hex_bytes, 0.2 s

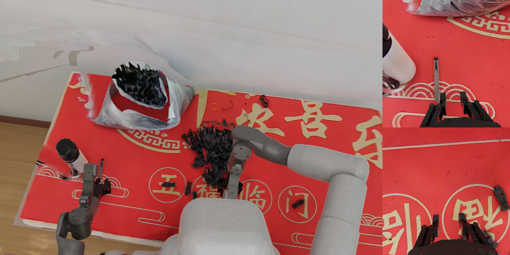R 135 1185 339, -13 92 -37, -98 -6 20, 33. L -324 1162 385, 1 67 74, 100 1 -2, 24. Camera 1239, 0 89 46, 100 0 0

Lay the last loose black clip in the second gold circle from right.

830AA68368E874662D898800800800800800800AA3
